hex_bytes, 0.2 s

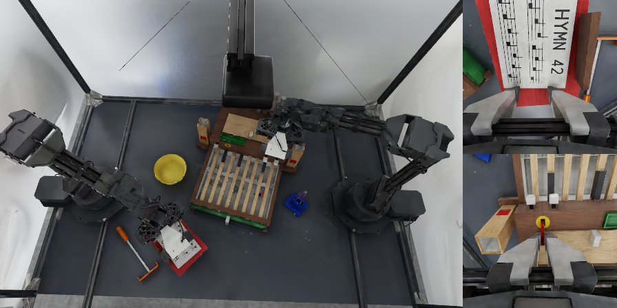R 170 832 444, -1 100 -2, -96 0 28, 5. L -189 890 174, 1 100 -1, -76 0 -65, 39. Camera 998, 2 90 43, 100 -2 0

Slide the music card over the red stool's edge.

7F580B82B828804801FFF8FC7D98038027FF8275A2
